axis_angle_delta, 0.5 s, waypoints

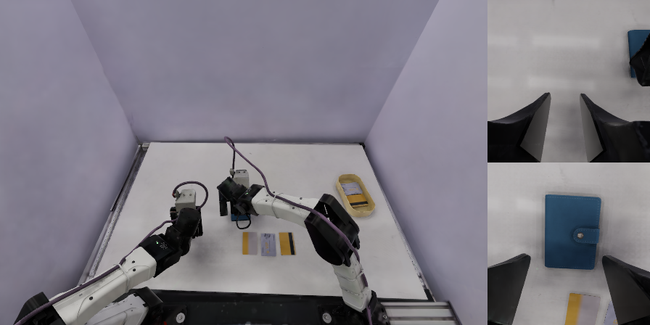R 354 44 52, 60 9 -79, 11 -99 -3, 91. L 270 210 114, 85 7 -52, 7 -100 -2, 41. Camera -121 20 857, 66 1 -75, 0 -100 -1

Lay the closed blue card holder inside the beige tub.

right position: 0.5 -0.3 -0.2; rotation: -0.57 -0.60 -0.55 3.9; gripper: 9.2
left position: 0.0 0.0 0.0; gripper: 4.2
